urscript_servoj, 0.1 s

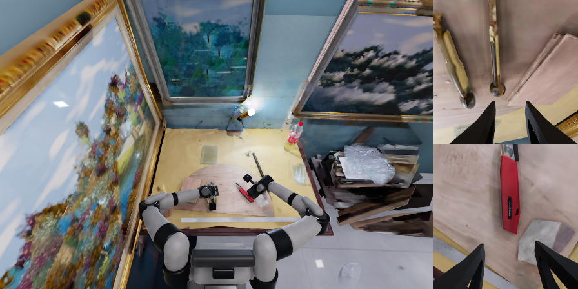R joints -61 59 -73 -103 66 54 -5, 405 -224 127, 15 14 -98, 64 -77 -1, 49. L joints -55 35 -79 -105 -61 -5 -79, 422 72 92, 31 28 -91, -24 95 21, 28. Camera -57 30 1223, 62 -2 -79, -1 -100 2
servoj([-1.0564, 1.0249, -1.2734, -1.7948, 1.1512, 0.9389, -0.0858]) # right
rq_move(117) # right
servoj([-0.9619, 0.6124, -1.3852, -1.8296, -1.0593, -0.0926, -1.3867]) # left
rq_move(177) # left

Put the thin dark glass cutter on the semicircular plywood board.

rq_move(113) # right
servoj([-1.0312, 0.7475, -1.4232, -1.9989, -1.0098, -0.0581, -1.4249]) # left
rq_move(172) # left
